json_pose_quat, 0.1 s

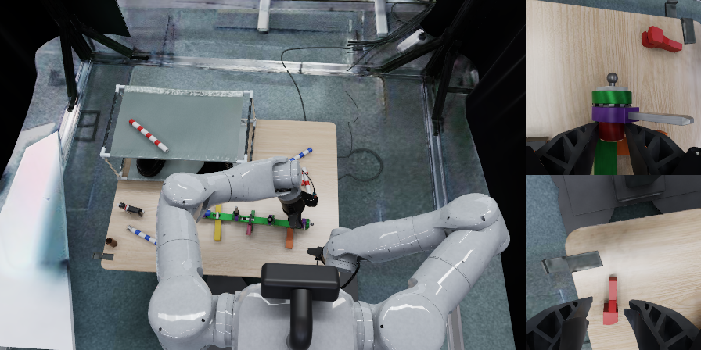R 220 -143 70, 11 -1 -99, 18 98 1, 33. L 333 -47 56, -27 -26 -92, -96 5 27, 20. Camera -23 53 1304, 38 2 -92, 5 -100 0
{"right": {"position": [0.220, -0.143, 0.070], "rotation": [0.054, 0.092, 0.994, -0.001], "gripper": 0.033}, "left": {"position": [0.333, -0.047, 0.056], "rotation": [0.194, 0.690, -0.697, -0.002], "gripper": 0.020}}

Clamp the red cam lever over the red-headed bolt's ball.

{"right": {"position": [0.220, -0.143, 0.061], "rotation": [0.054, 0.093, 0.994, 0.001]}, "left": {"gripper": 0.009}}
